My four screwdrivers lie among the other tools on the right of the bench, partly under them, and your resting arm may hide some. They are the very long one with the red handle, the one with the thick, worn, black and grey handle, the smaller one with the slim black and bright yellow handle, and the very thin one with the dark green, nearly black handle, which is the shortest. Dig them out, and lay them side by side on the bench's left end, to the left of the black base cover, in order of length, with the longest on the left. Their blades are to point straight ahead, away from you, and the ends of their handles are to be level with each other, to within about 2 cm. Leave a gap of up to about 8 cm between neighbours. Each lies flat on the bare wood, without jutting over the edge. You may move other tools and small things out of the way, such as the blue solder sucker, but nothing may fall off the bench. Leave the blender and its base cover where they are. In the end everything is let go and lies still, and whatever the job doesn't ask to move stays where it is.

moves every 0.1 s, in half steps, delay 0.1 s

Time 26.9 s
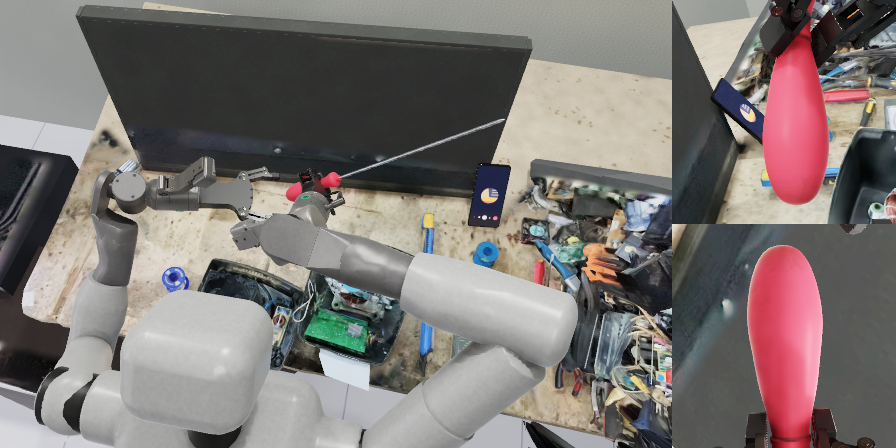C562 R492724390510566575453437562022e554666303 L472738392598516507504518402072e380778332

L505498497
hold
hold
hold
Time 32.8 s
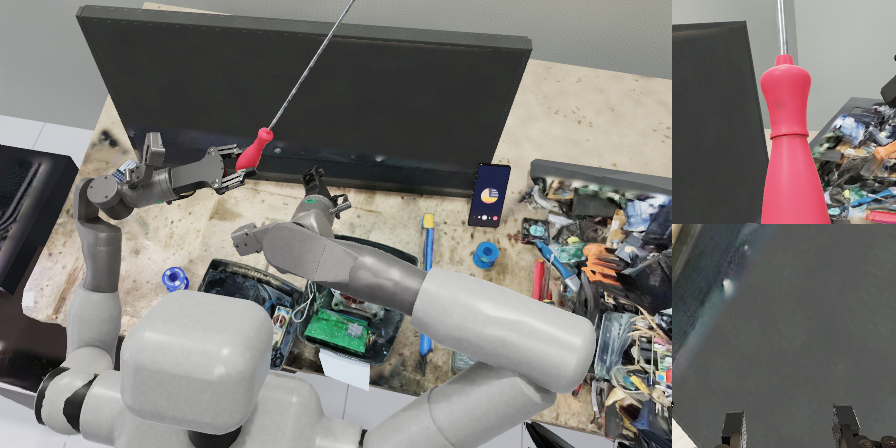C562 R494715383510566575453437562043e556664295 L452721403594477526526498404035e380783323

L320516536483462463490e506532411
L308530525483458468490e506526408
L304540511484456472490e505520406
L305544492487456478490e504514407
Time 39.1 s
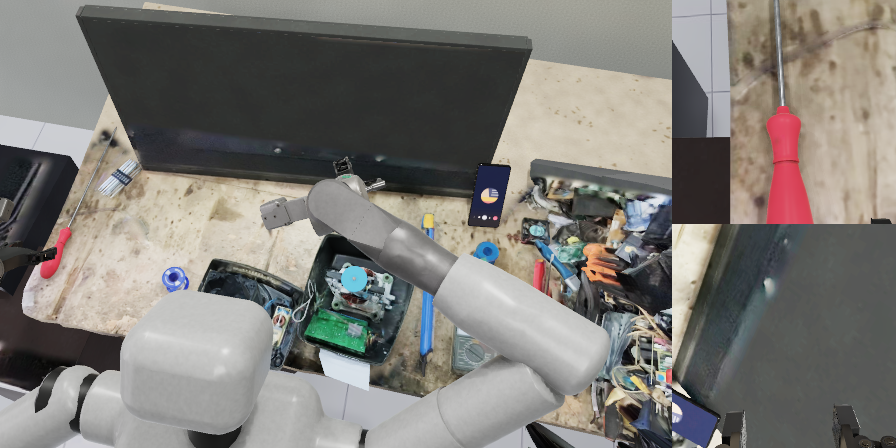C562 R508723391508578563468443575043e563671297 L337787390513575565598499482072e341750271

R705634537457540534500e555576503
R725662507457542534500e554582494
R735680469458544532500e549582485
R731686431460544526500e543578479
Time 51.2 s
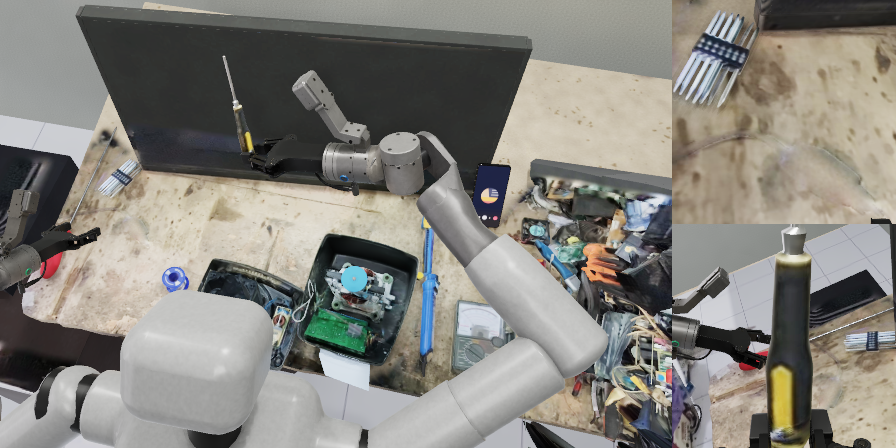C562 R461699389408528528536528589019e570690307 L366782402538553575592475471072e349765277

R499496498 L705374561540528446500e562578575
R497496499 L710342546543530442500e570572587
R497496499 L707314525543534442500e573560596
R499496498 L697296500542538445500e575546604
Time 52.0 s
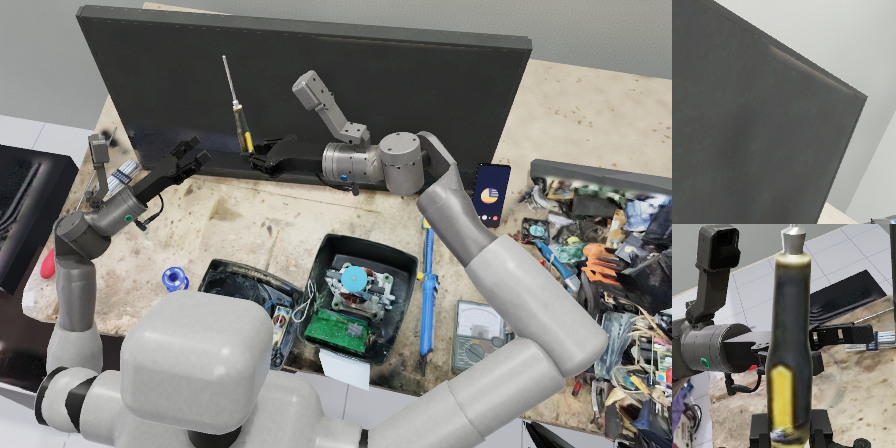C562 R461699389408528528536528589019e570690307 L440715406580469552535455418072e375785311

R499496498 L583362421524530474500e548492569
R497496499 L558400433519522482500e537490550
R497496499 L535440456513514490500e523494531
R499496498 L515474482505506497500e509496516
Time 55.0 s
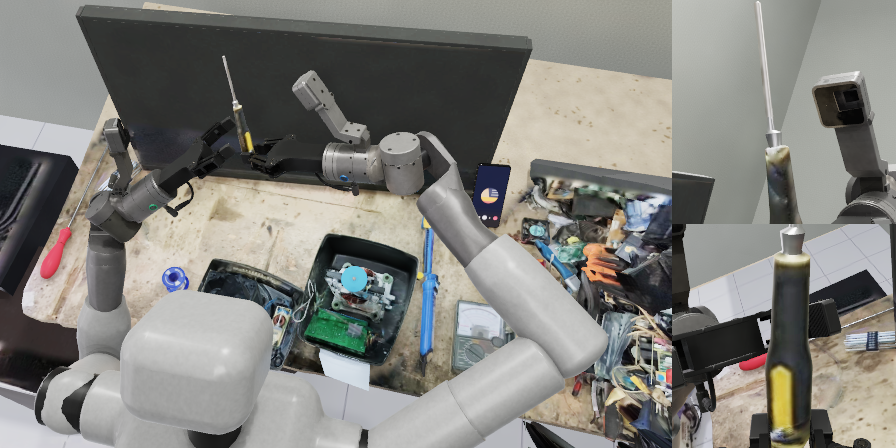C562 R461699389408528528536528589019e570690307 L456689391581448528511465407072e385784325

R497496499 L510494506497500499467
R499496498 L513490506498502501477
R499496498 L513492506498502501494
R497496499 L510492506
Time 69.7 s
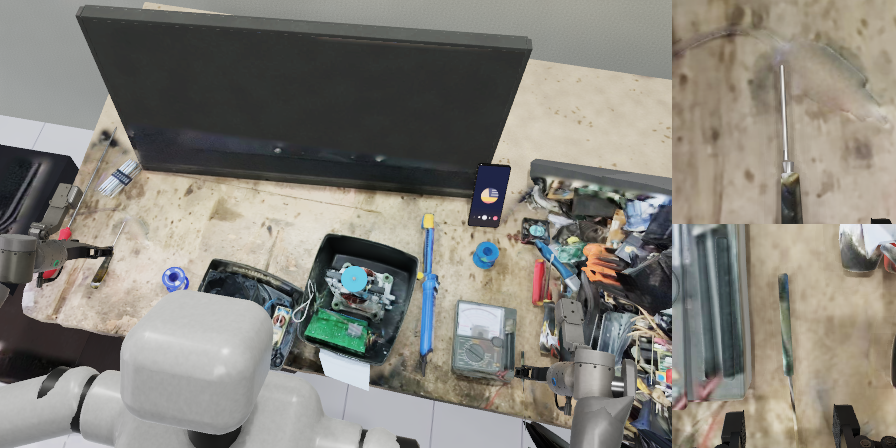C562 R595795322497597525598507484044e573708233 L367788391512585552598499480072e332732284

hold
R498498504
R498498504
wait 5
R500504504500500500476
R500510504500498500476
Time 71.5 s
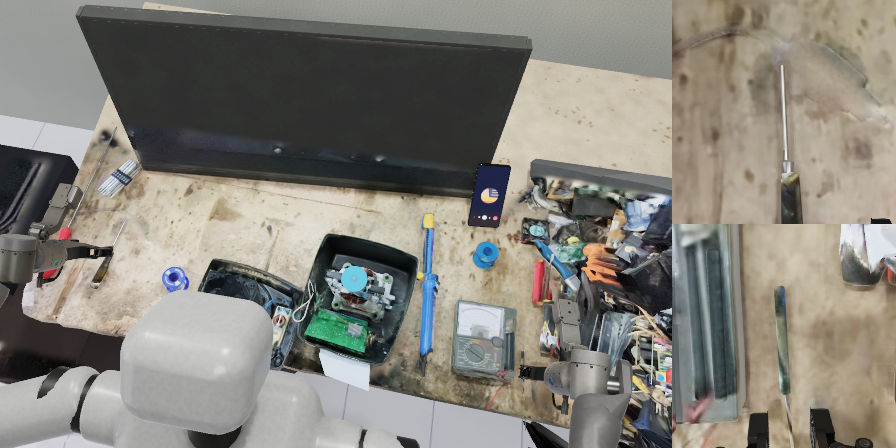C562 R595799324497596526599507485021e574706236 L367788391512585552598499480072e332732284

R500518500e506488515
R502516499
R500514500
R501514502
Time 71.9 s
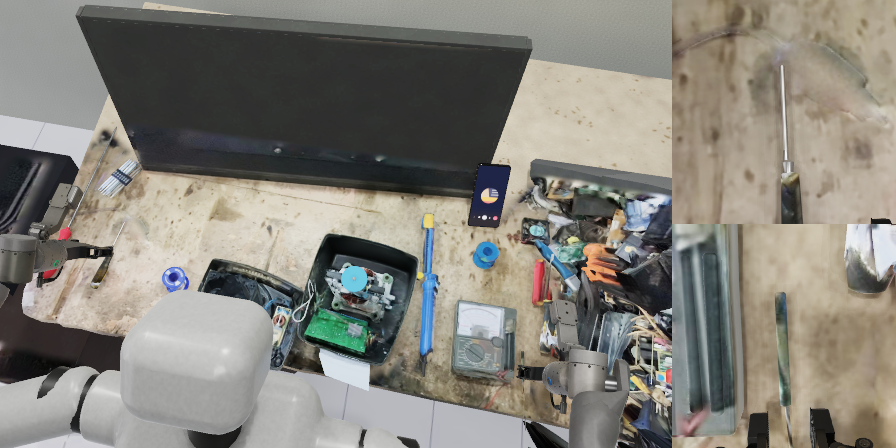C562 R595802325497597526599507486021e575705239 L367788391512585552598499480072e332732284

R500518500
R500516500
R500516500
R500516500
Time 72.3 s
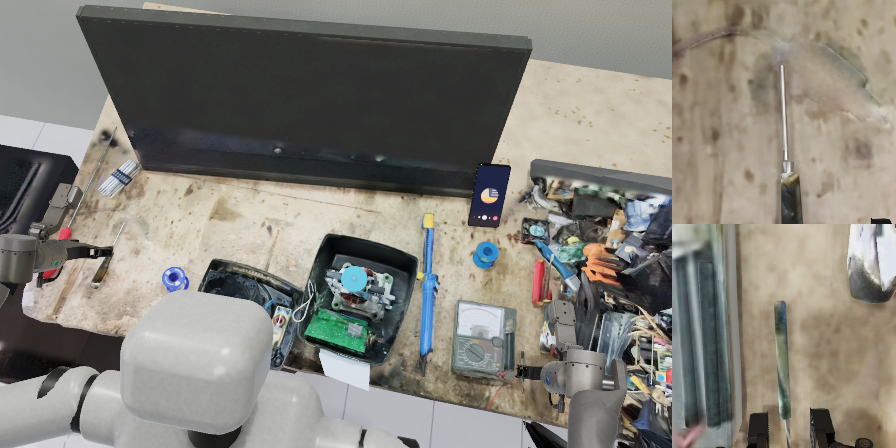C562 R596805326497597526599507486021e576706240 L367788391512585552598499480072e332732284

R498516501
R498516501
R500516500e505494513
R499516498e505492513
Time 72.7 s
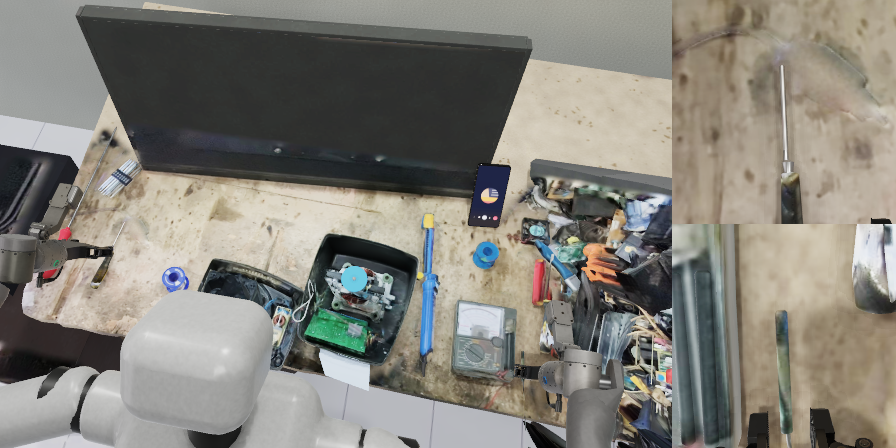C562 R595807327496596526599507486021e577706241 L367788391512585552598499480072e332732284

R502516499
R500516500
R500510500
R498508497
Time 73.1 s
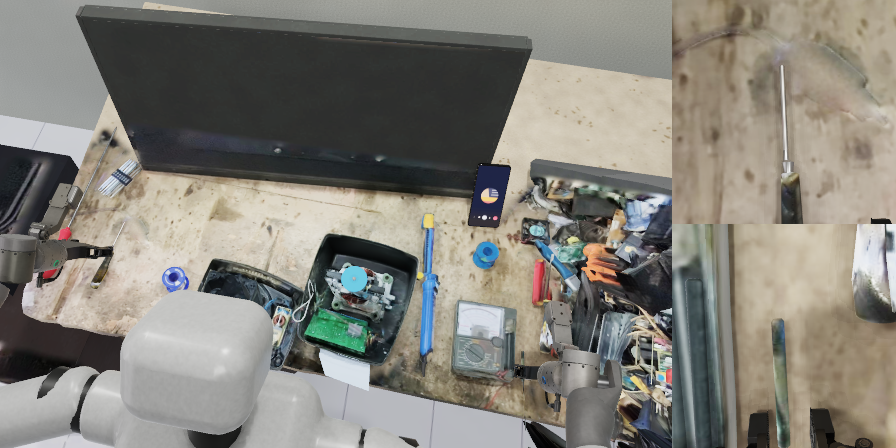C562 R596809327497596526599507486021e578706243 L367788391512585552598499480072e332732284

R495506496
R495506496
R495506496
R495506496
R495506496
R495506496
R498506497498500501495
R500506496498500501495
R500510496498498501493
R501510495
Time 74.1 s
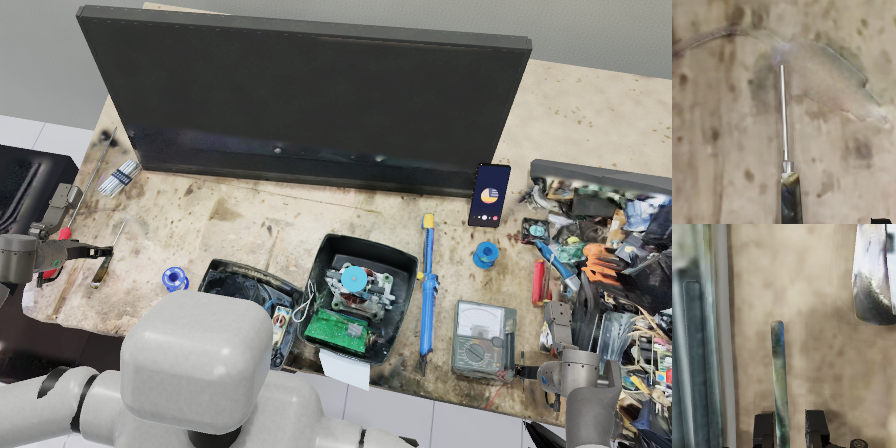C562 R596810327497597526599507486015e578706243 L367788391512585552598499480072e332732284

R501508497499500498486
R498506497497500499488
R496504498498500501494
R496504498498500501494
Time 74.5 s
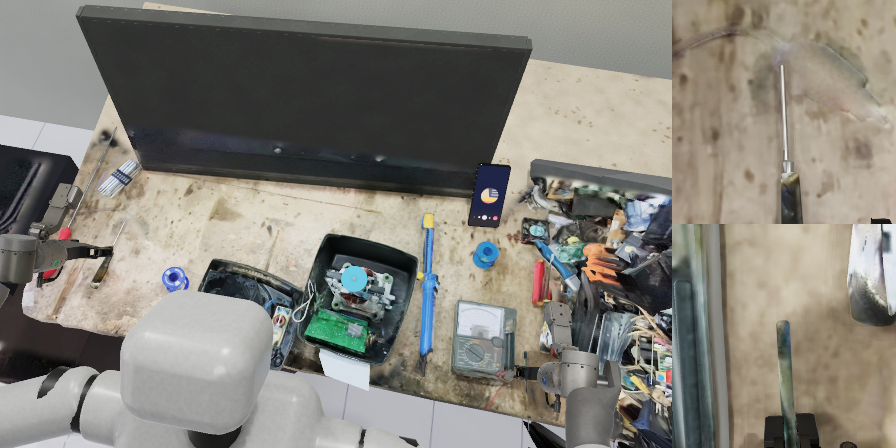C562 R596810327498597526599506486007e578706243 L367788391512585552598499480072e332732284

R496504498498500501495
R496504498
R496504498
R496504498
R496504498
R496504498
R496504498
R496504498
R496504498
R496488498
R495470499
R489446513505494497495
R487430529508488493495
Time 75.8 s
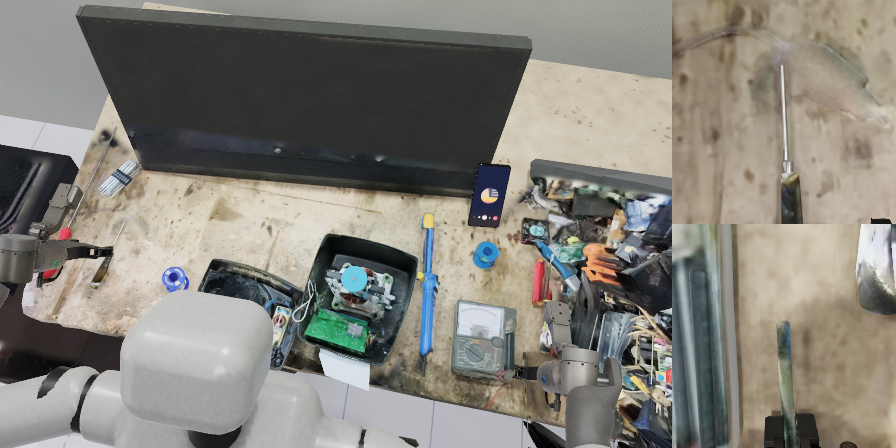C562 R595807327497597525599507486007e578705243 L367788391512585552598499480072e332732284

R474422546511478487495
R465420562514472485495
R454426569516468484495
R455432570515468482495
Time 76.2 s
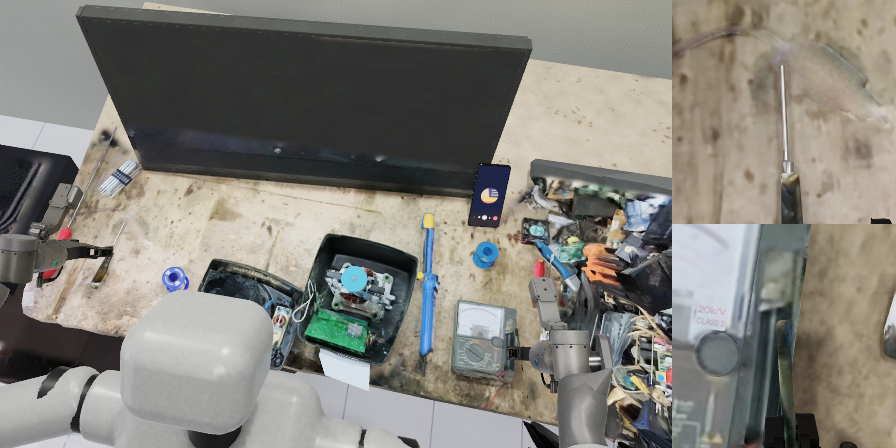C562 R589793336501595531600499503007e576705241 L367788391512585552598499480072e332732284

R453438570514468480495
R453442570514468480495
R451444566514468480495e512502525
R452446565514468480495e513502530
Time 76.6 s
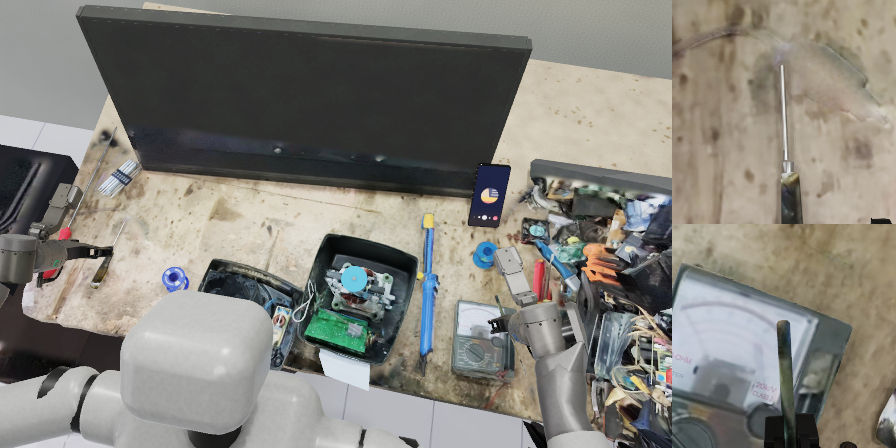C562 R580781350505591541596484524006e578707244 L367788391512585552598499480072e332732284

R452452561512468481495
R448454561512470481495
R449452560512470481495
R448452561512468481495
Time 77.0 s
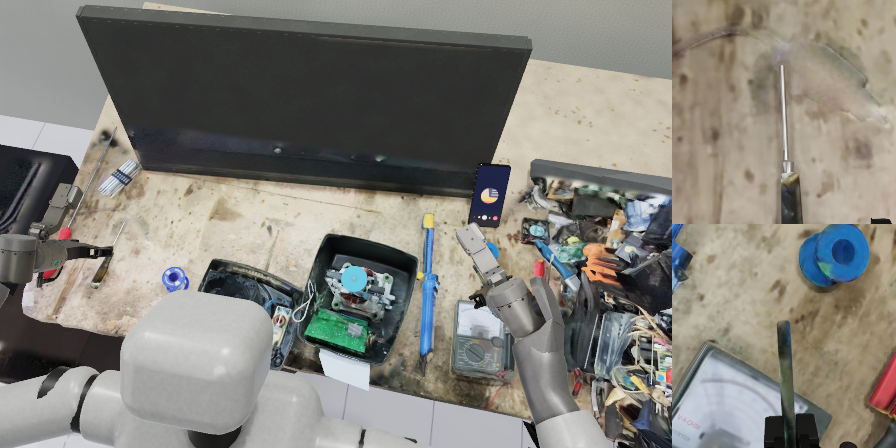C562 R571771362508586550585468542006e581709251 L367788391512585552598499480072e332732284

R449454560511470480495
R447456556511470480495
R445454556514470480495
R447454556514472480495
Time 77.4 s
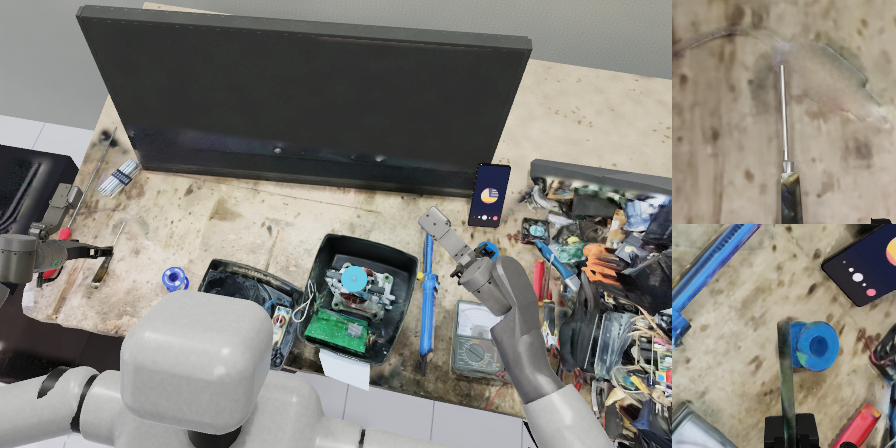C562 R561762374509580559568452556006e584716261 L367788391512585552598499480072e332732284

R445452556513472479495
R445452556513470479495
R444454554513470479495
R447454552513472479495
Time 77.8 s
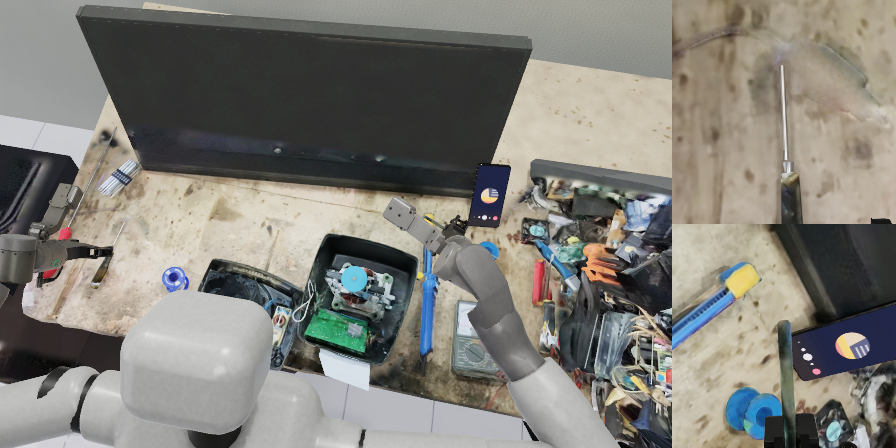C562 R550754384508574567546437563006e585722273 L367788391512585552598499480072e332732284

R445452549512472477495
R447452548512472477495
R447452548512474477495
R447454545512474477495
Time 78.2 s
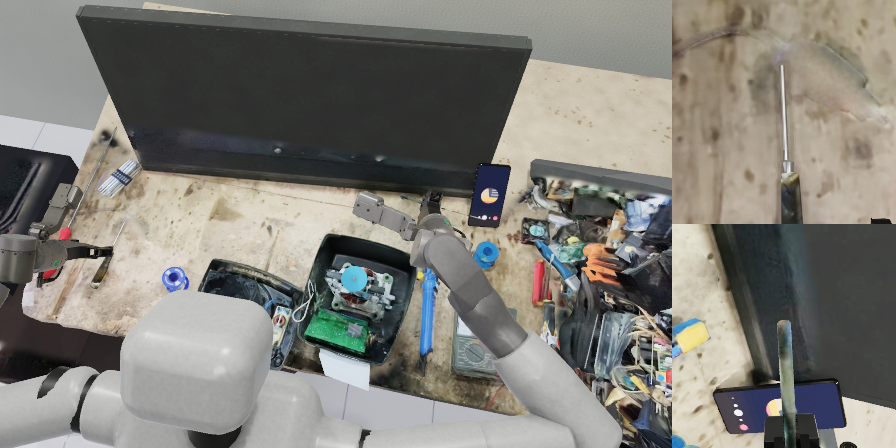C562 R539745394506567574522426564006e584723285 L367788391512585552598499480072e332732284

R444454542513474474495
R445454541513474474495
R443454538513474474495e487466545
R447454536513476474495e487460540
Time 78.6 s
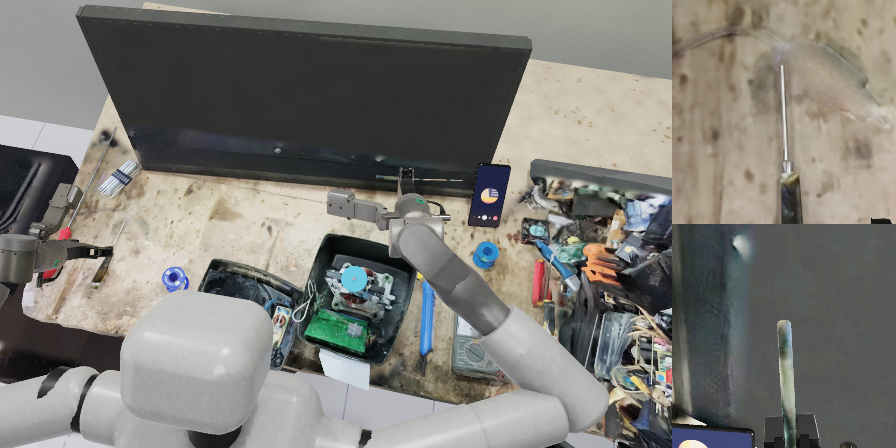C562 R528736402502559580496420559006e581721296 L367788391512585552598499480072e332732284

R445450532513478471495
R444450531514478473495
R441454526513476471495
R443454522513478471495
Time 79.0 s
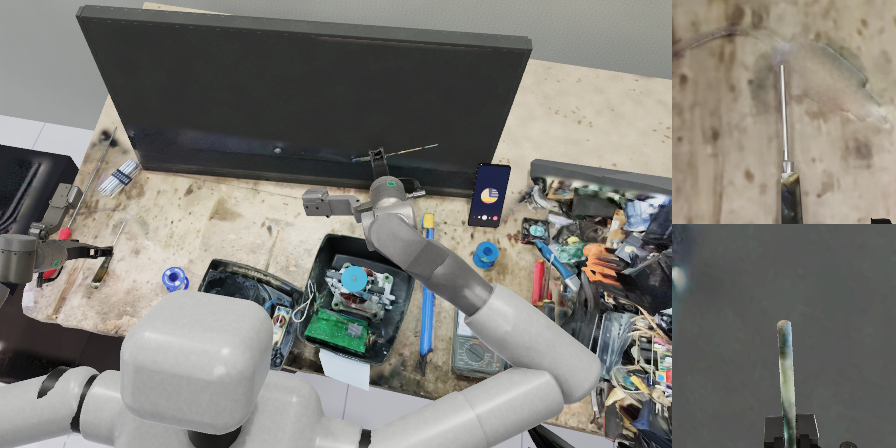C562 R515726409498551586467418547006e577713305 L367788391512585552598499480072e332732284

R440454517515480470495e478450529
R440452512515482470495e478444527
R440450505516482468495
R439450499517482469495
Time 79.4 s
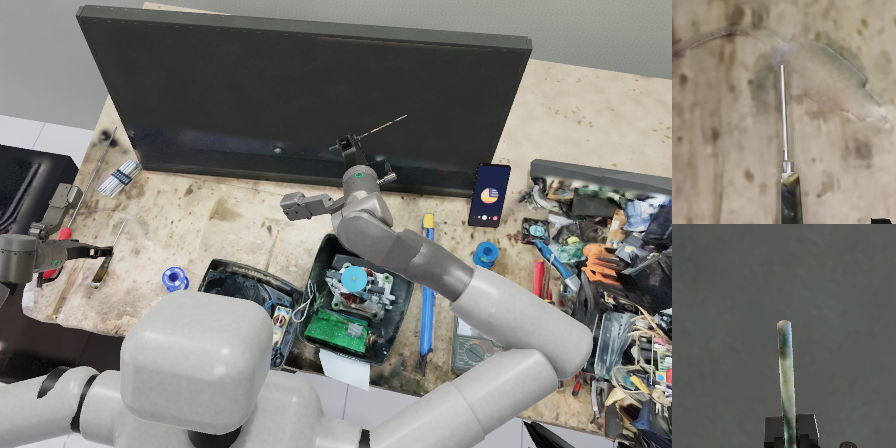C562 R504719411496544590447423535006e573706311 L367788391512585552598499480072e332732284

R437454488517486469495
R436456482517488467495e468434517
R460472487511492480495e480448505
R488484495505498492495
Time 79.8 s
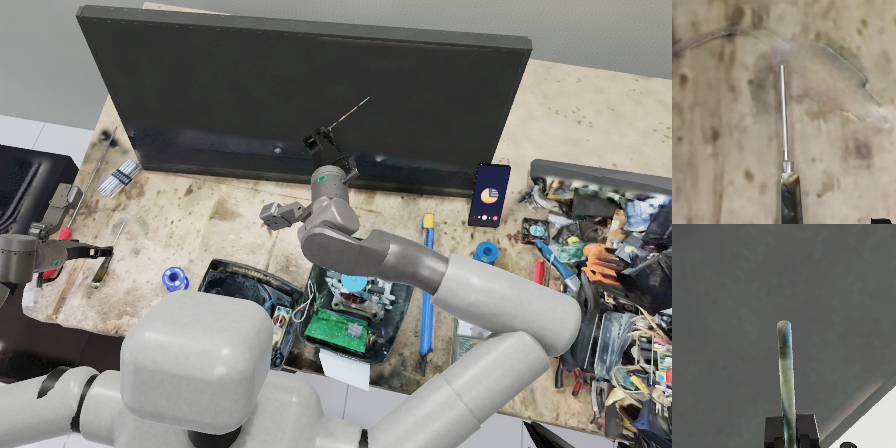C562 R492711409495535594429433521006e568698315 L367788391512585552598499480072e332732284

R503496501
hold
R503498501
R503498501
R503498501
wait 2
L501498502e501502497
L504498502502500499500e502506499
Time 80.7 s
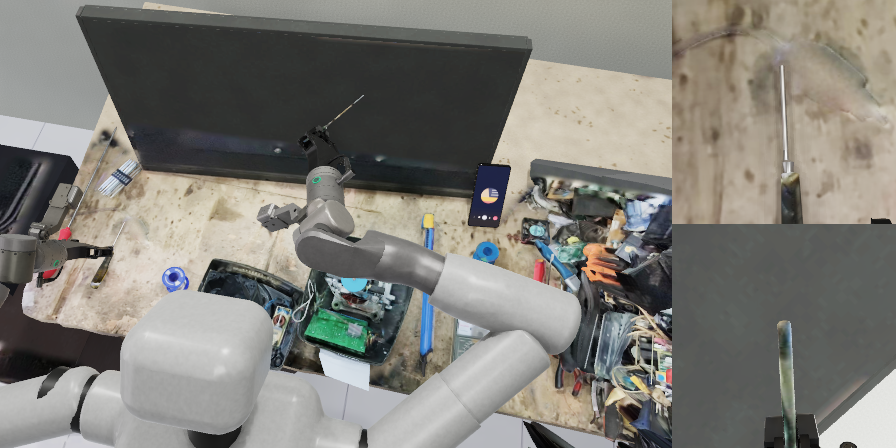C562 R491710409496534594428434520006e567695315 L367788391512585552598499480072e332733284

L509498507502500496500e502510499
L514498508503500494500e503516501
L519496512504502491500e504522502
L524496516506502490500e505526504
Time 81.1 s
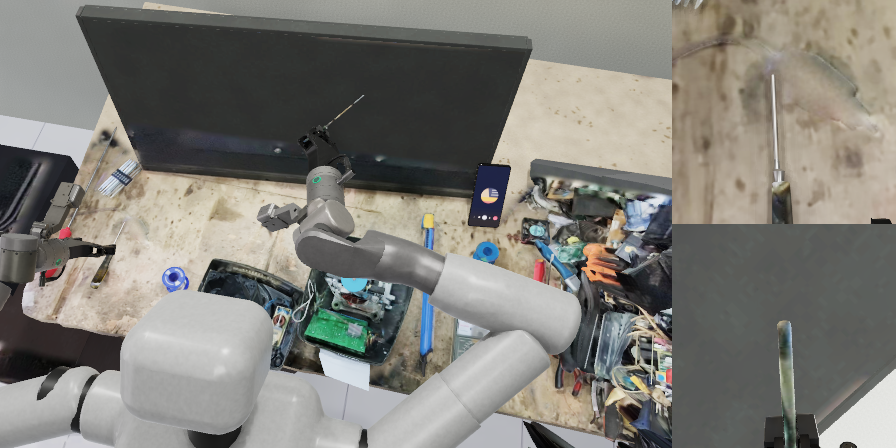C562 R491710409496534594428434520006e567695315 L369788393515583553598496478072e333735285

L530494519507502489500e507530508
L539490523508504486500e507536512
L546486526508504486500e510538517
L550484531510506485500e510540522
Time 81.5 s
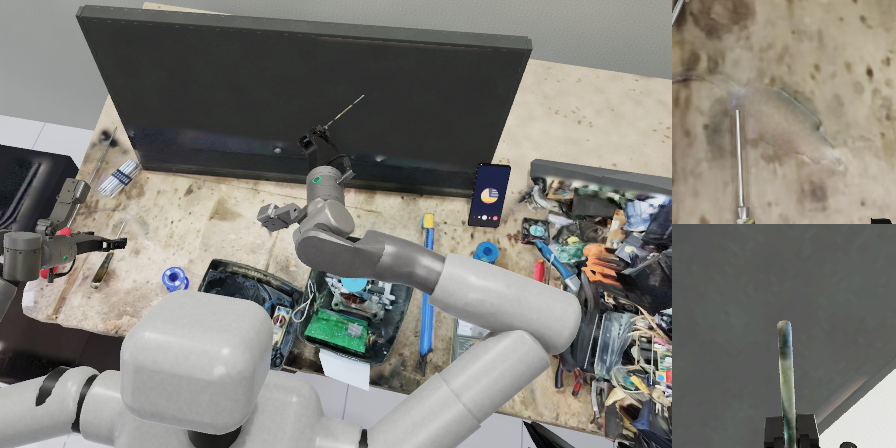C562 R491710409496534594428434520006e567695315 L375787396522580556597490476072e334741286

L559482533511508484500e512542525
L566476533510510482500e514544531
L574470535510512482500e516544539
L581462538513514483500e517542545
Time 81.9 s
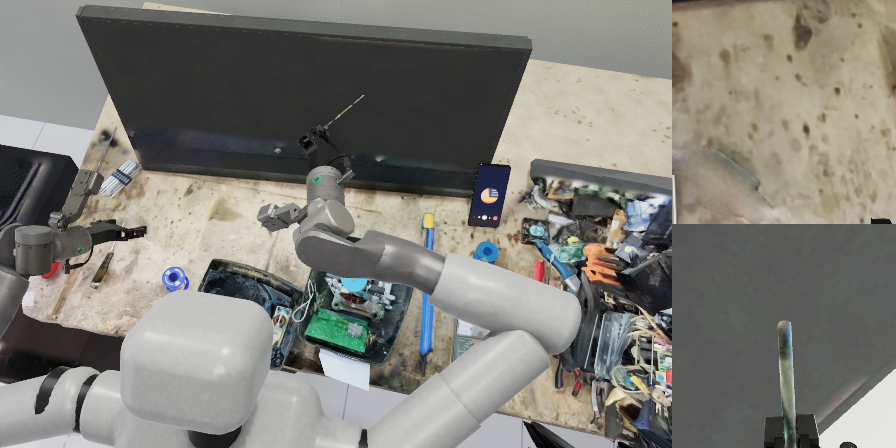C562 R491710409496534594428434520006e567695315 L389782403535572560593481468072e337750293

L590456538514518485500e519538552
L595450535514520485500e522534557
L599444535515520486500e523530563
L603438530516522488500e525524566
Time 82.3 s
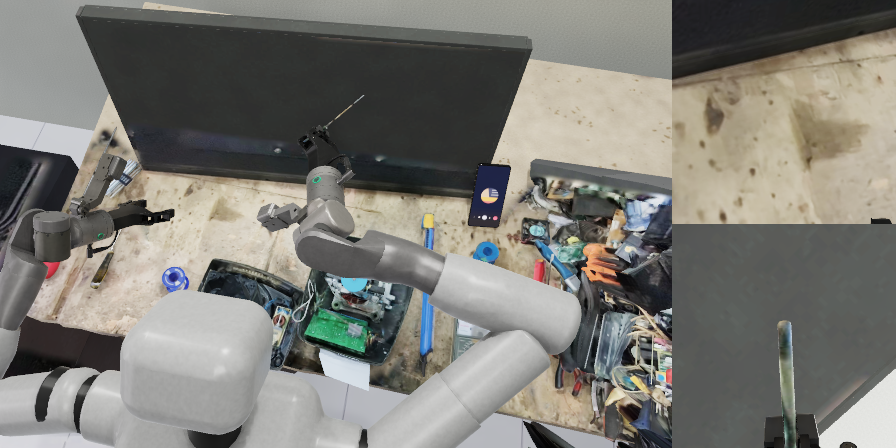C562 R491710409496534594428434520006e567695315 L405775409548563561587476456072e340755302

L607432525517524490500e525516571
L607426521518524492500e526510573
L607422516519526493500e528502576
L607420509520526495500e528494576
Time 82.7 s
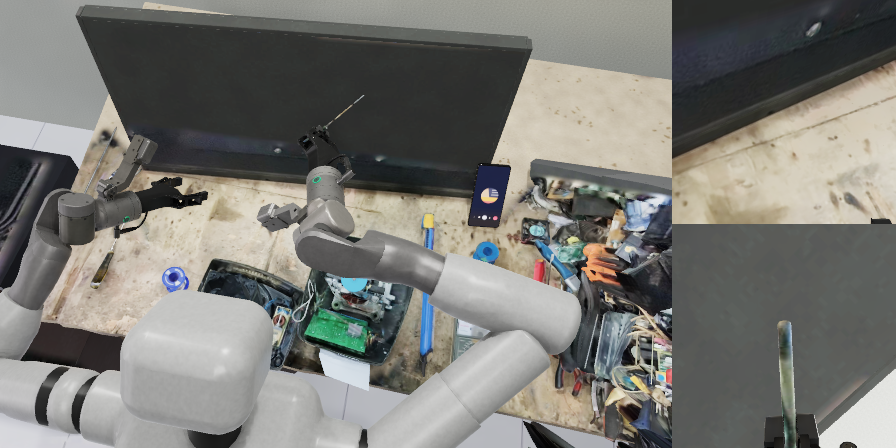C562 R491710409496534594428434520006e567695315 L426762414561553559577477440072e345758316

L604420504520526498500e527484577
L600420497520526502500e528476576
L593422492521526504500e526468573
L588426488522524506500e526462568
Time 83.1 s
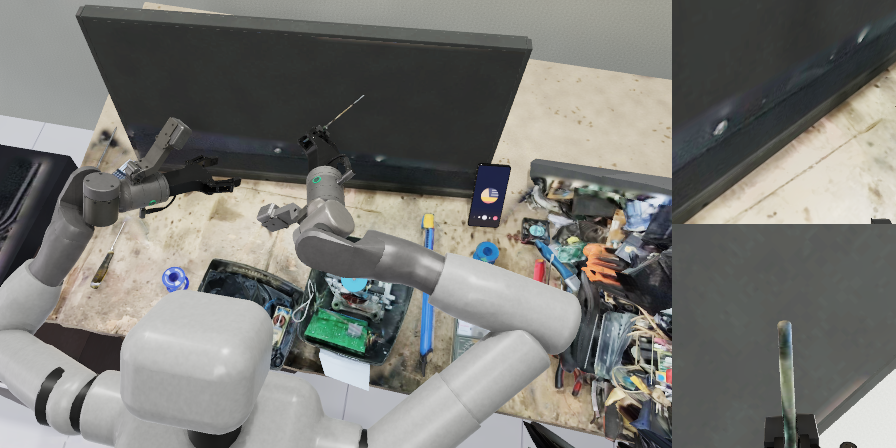C562 R491710409496534594428434520006e567695315 L448745413572545552563488423072e351754332

L581430485521522508500e526458564
L575434481520522511500e526452559
L566440482520520511500e521450552
L559446482520516511500e519448544
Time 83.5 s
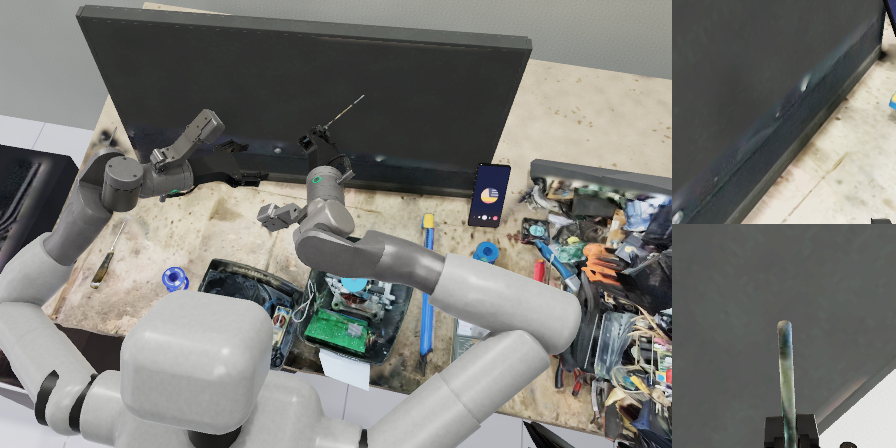C562 R491710409496534594428434520006e567695315 L461734411576543548553502415072e355747342

L552452481519514512500e518448538
L545458483519514512500e515448533
L538464485517512513500e513450527
L531468486514508512500e513454522
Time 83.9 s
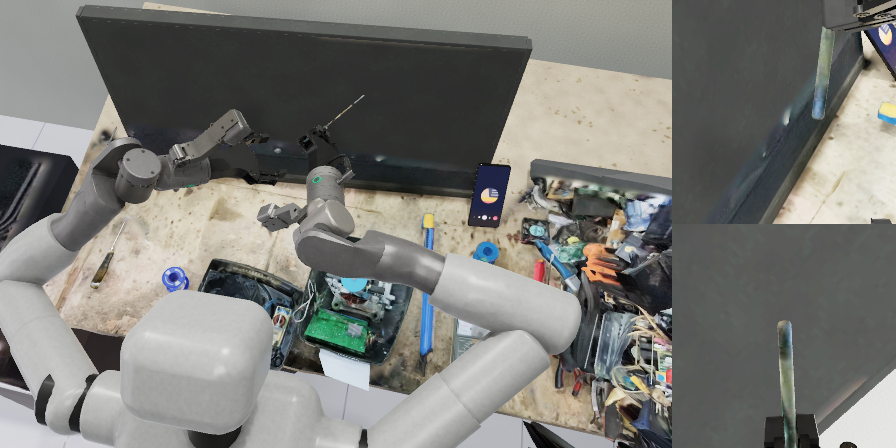C562 R491710409496534594428434520006e567695315 L470726407577544546543517412072e358737349

L525472488513508511500e510460517
L518478492511506507500e507466512
L515484494509504507500e505472509
L511488496506502506500e507478508
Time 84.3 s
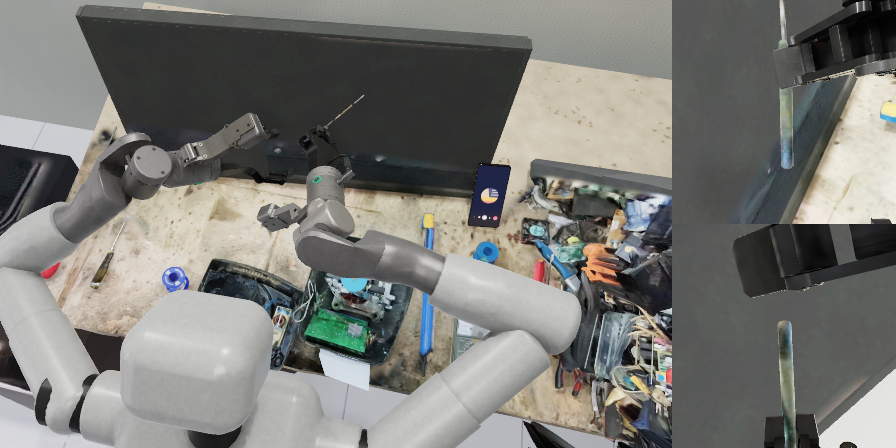C562 R491710409496534594428434520006e567695315 L475721405576545546538527412072e360730353

L506492499e505488504
L503496501e501496502
hold
hold
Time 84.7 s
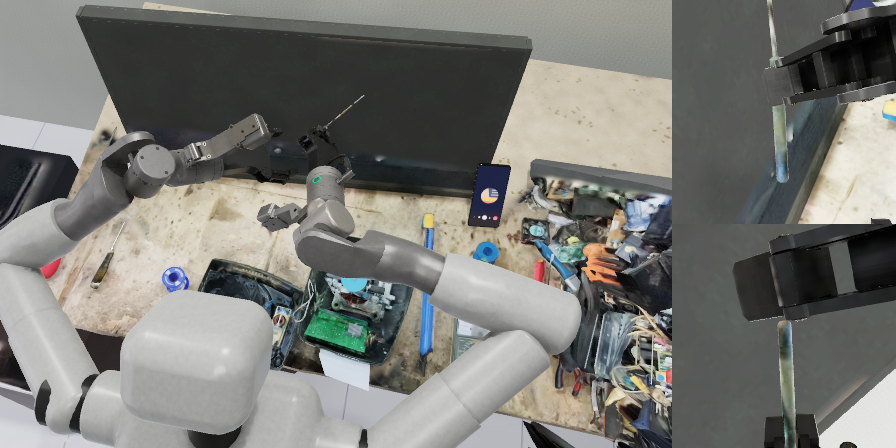C562 R491710409496534594428434520006e567695315 L476720405576546547537529412072e360727354

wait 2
L509498504500500500460
L518498508501500502460
L521498508501500502468e507472508
L517496509500500500487e502466503
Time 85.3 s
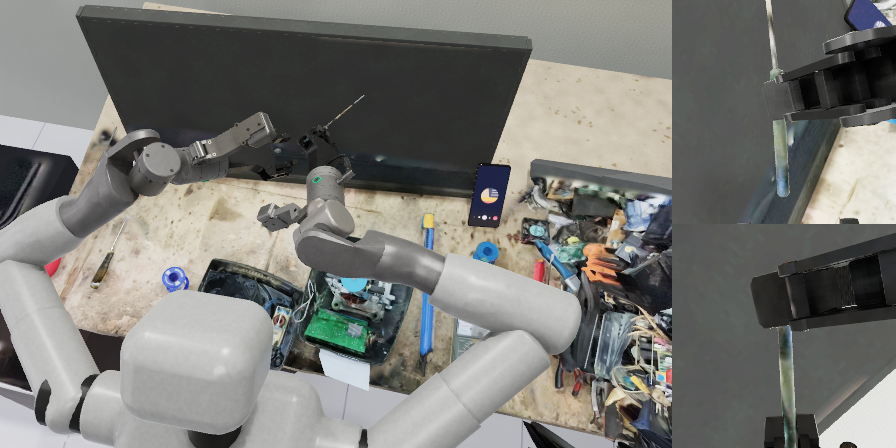C562 R491710409496534594428434520006e567695315 L478720405576546547537530412038e362726355

L512496512
L511498510
L512498505
L510496506e500470500
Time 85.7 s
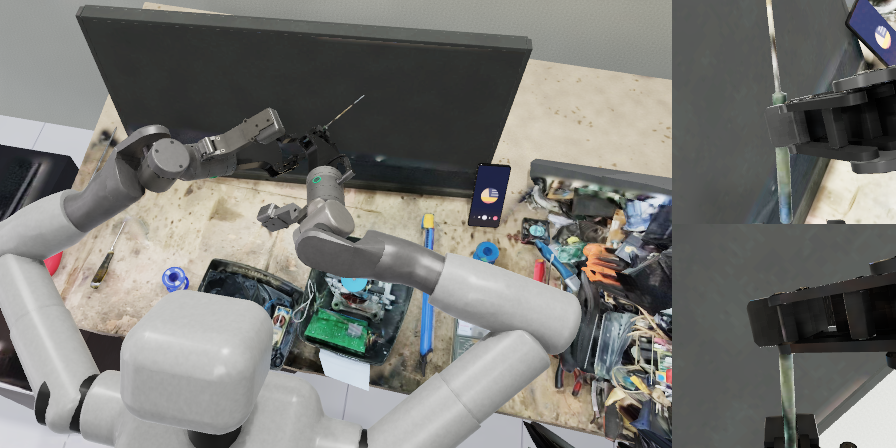C562 R491710409496534594428434520006e567695315 L481719407575546547537530412030e363722356

L510498506e497464499
L505498509502498503500
L507498508
L509498504
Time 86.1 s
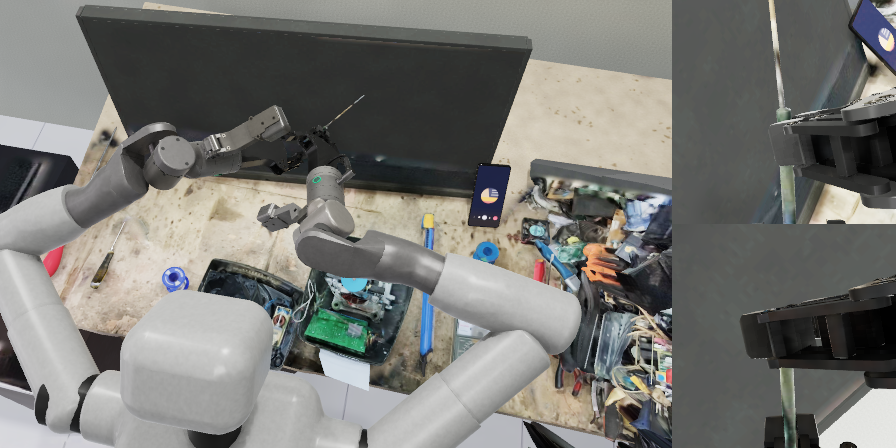C562 R491710409496534594428434520006e567695315 L483719408575546547537530412030e363718356

L508498505e500476500
L508498505e499472498
L504496507
L506498506
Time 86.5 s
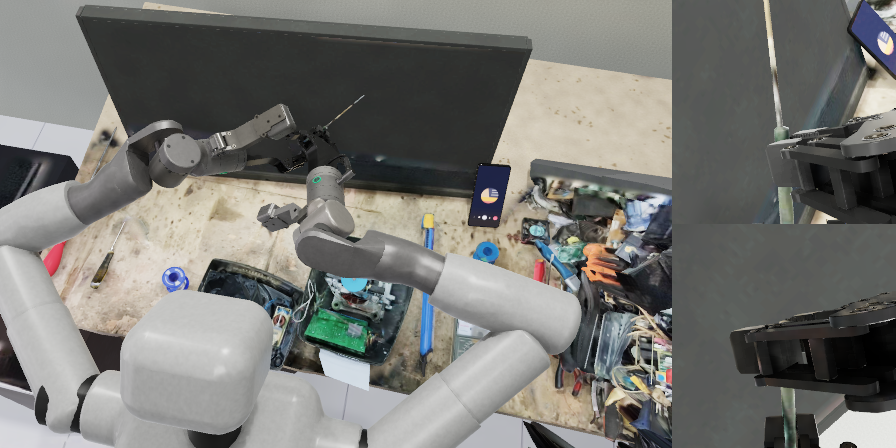C562 R491710409496534594428434520006e567695315 L485719409575547547537530412030e364715357

L509498504
L509498504
L508498505498500501500e504476500
L508498505e503472498
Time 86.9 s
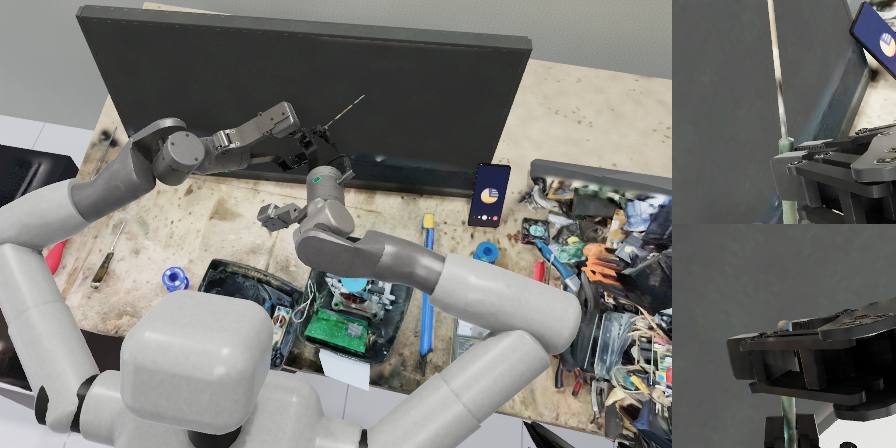C562 R491710409496534594428434520006e567695315 L486719409575547547537530412030e366714357

L503496505
L503498501500500500471
L503500501500500500471
L501500502500500500482
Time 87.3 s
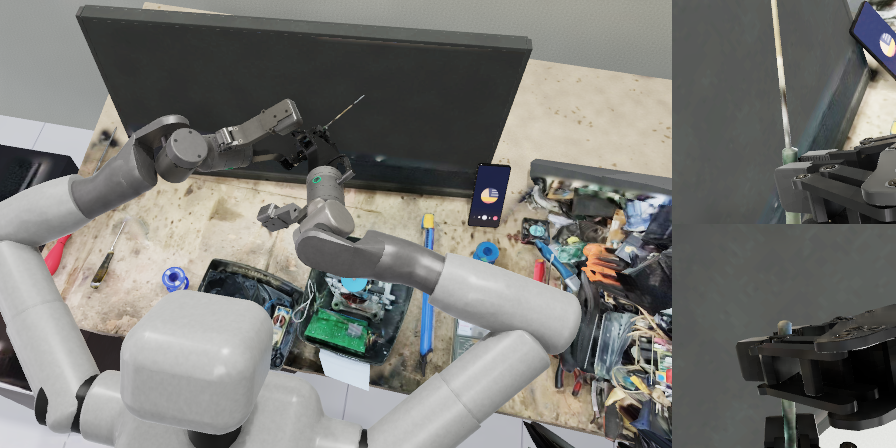C562 R491710409496534594428434520006e567695315 L487718410574548547537530412012e366711357

hold
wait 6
R500498500500500500535
R500498500500500500535
R500500500500500500527
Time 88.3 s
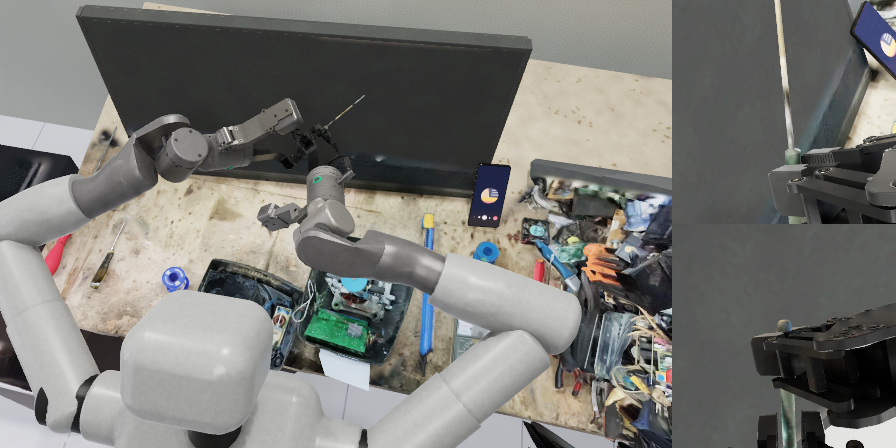C562 R491710409496534594428434521022e567695315 L487719410574548547537529412006e366711357

R500500500500498500508
hold
hold
R496504498
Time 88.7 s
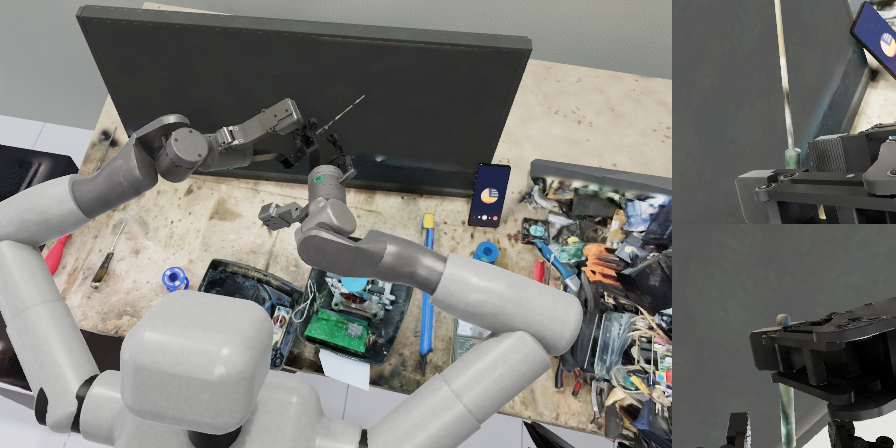C562 R492710409495533594428434520039e568695314 L487719410574548547537529412006e366711357

R496504498
hold
R516474468
R531444435
R524446454
R507474484e505482481
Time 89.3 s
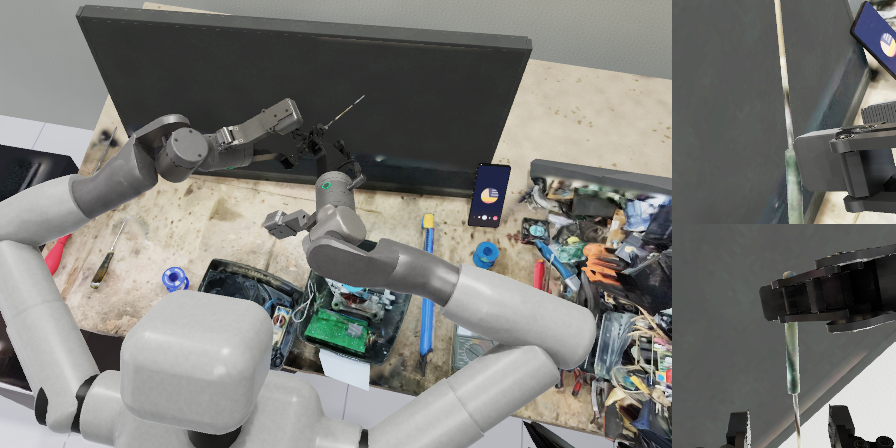C562 R495704402495535594428434521039e571694309 L487719410574548547537529412006e366711357

Re498486492
hold
hold
hold
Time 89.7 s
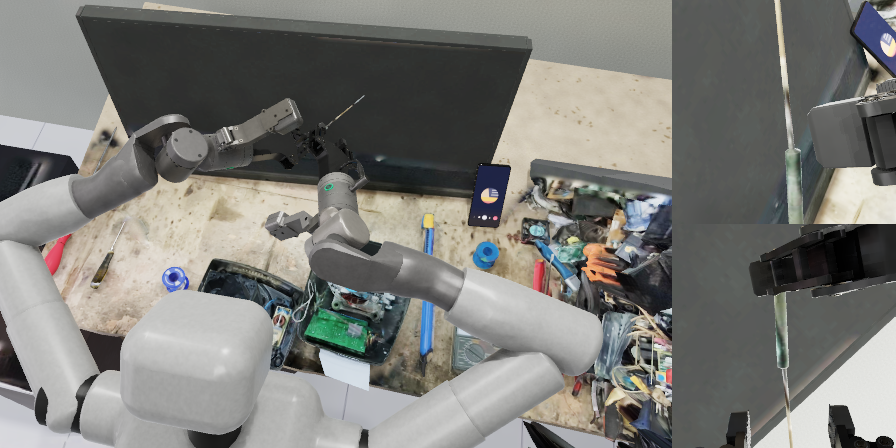C562 R496703401495534594428434520039e571693307 L487719410574548547537529412006e365711357

hold
L489510504498496501496e494502497
L455536522493488504496e476506486
L404576545486474508496e452510470
L352614557478460513496e432516452
L311646549469452518496e420520435
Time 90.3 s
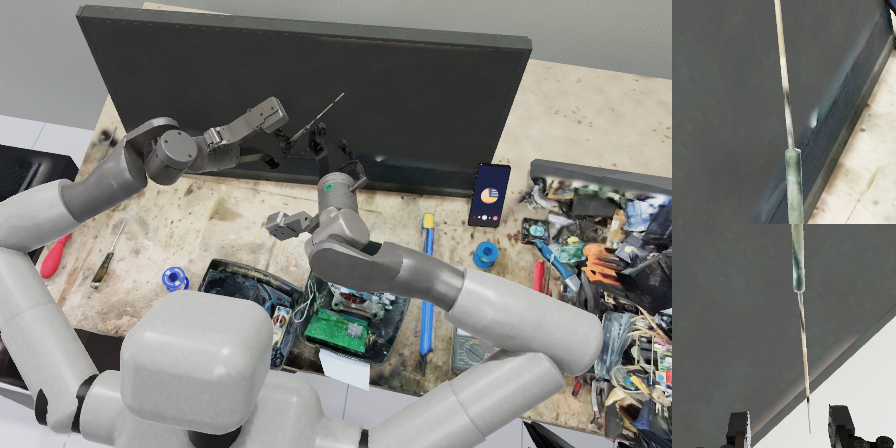C562 R496703401495534594428434520039e571693307 L474728416567553552546525415006e359712352

L280668527464446521496e415522418
L257684497458442520496e413524403
L250690454454442520496e418526388
L257684413450442518496e429524379
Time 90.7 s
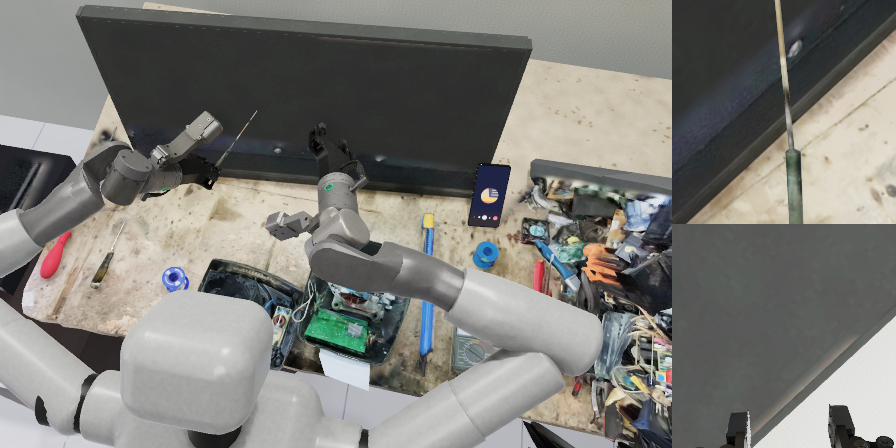C562 R496703401495534594428434520039e571693307 L430761419537575555574513433006e343716336

L281670376449446516496e441520377
L314650354452450512496e457518379
L354624347456458507496e469514388
L390598356462466506496e481510404
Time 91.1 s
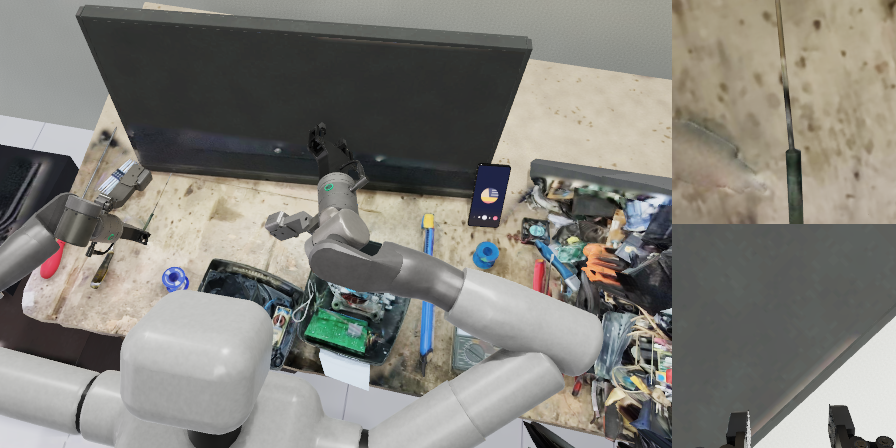C562 R496703401495534594428434520039e571693307 L389792395512593536593503462006e332720313

L428568385470474504496e491510429
L461536430482486501496e496506458
L486512471493496500496e499502482
L496504493
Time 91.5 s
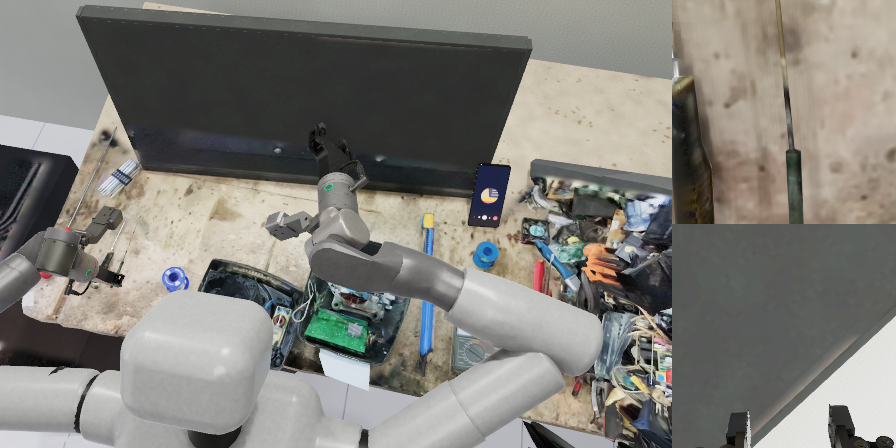C562 R496703401495534594428434520039e571693307 L376804376506598520597499477006e330722300

hold
hold
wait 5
L499512498
L499524498
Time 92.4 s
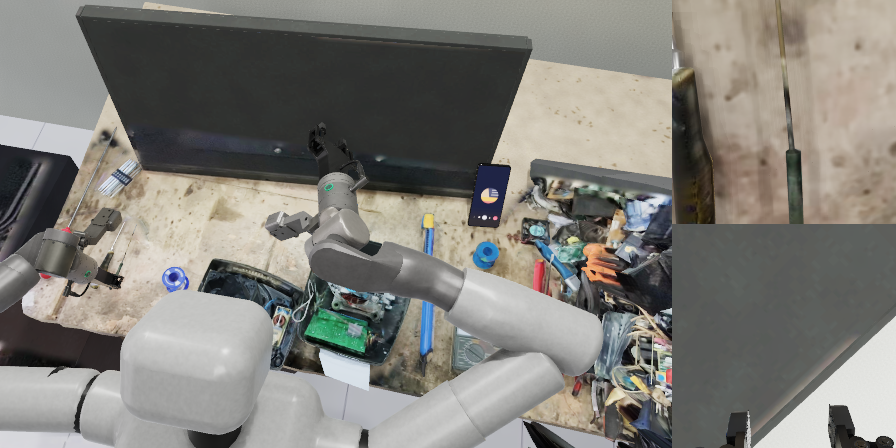C562 R496703401495534594428434520039e571693307 L376805375506598519597499477006e330722300

L500530496
L501524497
L501518497
L499514498
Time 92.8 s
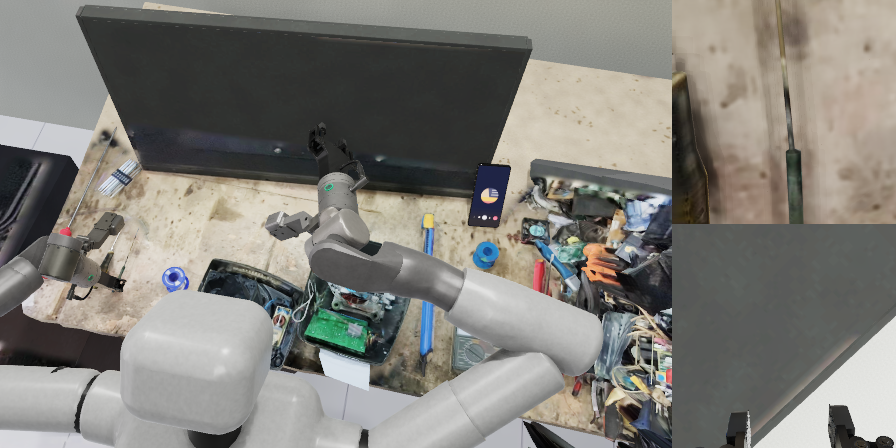C562 R496703401495534594428434520039e571693307 L375809375506598519597499476006e330722301

L499508498500498500514
L499504498500498500514
L499502498500500500511
hold
